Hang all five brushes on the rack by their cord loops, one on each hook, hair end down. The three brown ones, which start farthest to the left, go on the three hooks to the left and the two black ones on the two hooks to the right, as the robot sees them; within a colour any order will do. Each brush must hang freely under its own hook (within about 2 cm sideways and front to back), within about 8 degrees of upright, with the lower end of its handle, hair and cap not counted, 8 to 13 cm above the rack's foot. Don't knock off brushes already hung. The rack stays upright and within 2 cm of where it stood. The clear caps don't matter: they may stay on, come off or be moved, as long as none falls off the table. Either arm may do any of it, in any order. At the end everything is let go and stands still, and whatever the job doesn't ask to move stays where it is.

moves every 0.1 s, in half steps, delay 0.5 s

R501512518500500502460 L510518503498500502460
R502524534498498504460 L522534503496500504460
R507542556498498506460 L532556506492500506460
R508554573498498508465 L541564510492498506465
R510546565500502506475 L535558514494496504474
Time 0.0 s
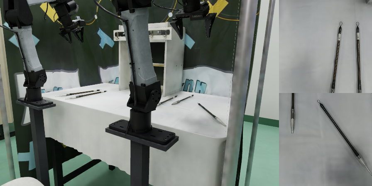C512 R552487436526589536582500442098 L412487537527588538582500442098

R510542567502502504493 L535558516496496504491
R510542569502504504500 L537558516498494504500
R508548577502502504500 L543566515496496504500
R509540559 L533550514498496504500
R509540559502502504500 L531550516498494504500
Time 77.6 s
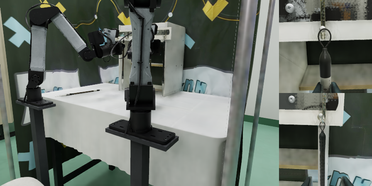C512 R524491489550483585586497449024 L480491532554480582584502446007

hold
hold
L502504500
L502506500
L502506500
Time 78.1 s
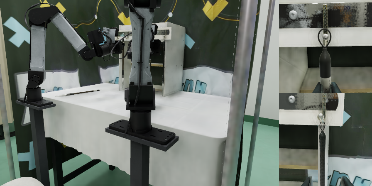C512 R524491489550483585586497449024 L479489532553479582584501446007

L502504500
L502504500
hold
hold
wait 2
L502504504
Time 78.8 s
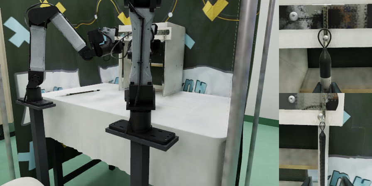C512 R524491489550483585586497449024 L479489532553479582584501446007

L504506506498502502493
L507506510
L509506515498504502493
L509504515
L509508513498504504493
L509512511
L510512509
L510510509
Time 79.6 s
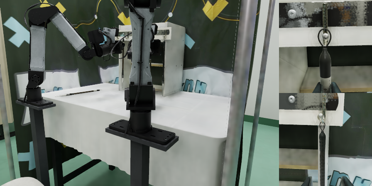C512 R524491489550483585586497449024 L480489533554480582584502445007

L509510511
L509514513498502504493
L509514515
L509518519496502504493
L511520519496502504493
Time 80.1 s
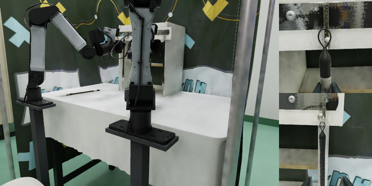C512 R524491489550483585586497449024 L480489535555480581583502444007

L511520519496502504493
L511518521
L509516517
L507514512
L504510508
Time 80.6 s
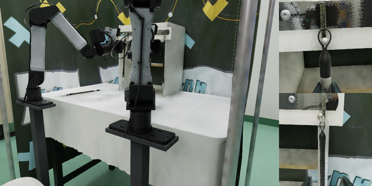C512 R524491489550483585586497449024 L481489536557482580582503442007

L504510506
L504510506
L502510506
L502508504
hold
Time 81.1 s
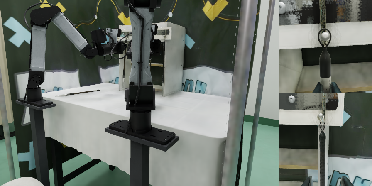C512 R524491489550483585586497449024 L483490538559484579581504441007

hold
L498496500
L498496500
hold
hold
hold
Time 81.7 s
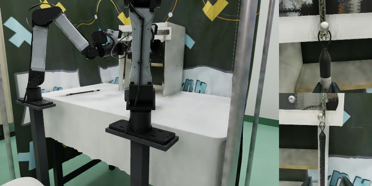C512 R524491489550483585586497449024 L483492539558485580581504441007

hold
hold
L498500500498500502517
L498500500498500502517
L498500500498500502514
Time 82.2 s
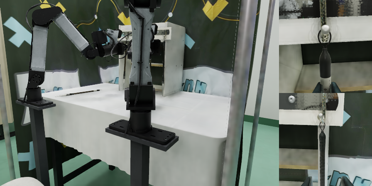C512 R524491489550483585586497449024 L483492539558484580581503441007

hold
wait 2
L491498489
L483496479
L470508468496500504500
L458528460491500510500
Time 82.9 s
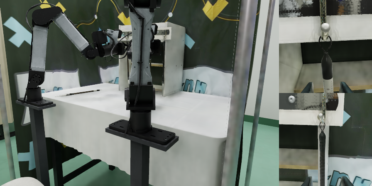C512 R524491489550483585586497449024 L483492539558485580581503441023

L459548476481502521500
L466562498472502528500
L469576520464502536500
L468592530458500542500
L468598530453504543500
